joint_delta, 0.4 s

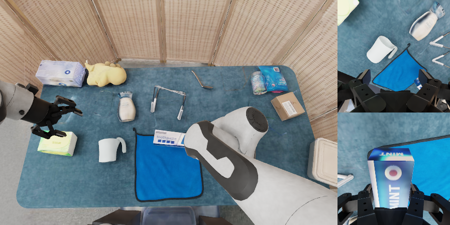R joints -1 -2 18 -152 41 149 29, 406 -89 135, 1 34 -94, -100 5 1, 51. L joints -2 -11 27 -136 -19 113 -62, 410 362 261, -3 -44 -90, 79 -56 25, 85. Camera 241 -3 866, 36 4 -93, 7 -100 -2

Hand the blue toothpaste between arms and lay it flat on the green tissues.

R542463549492519524627460 L494484467495521500402501
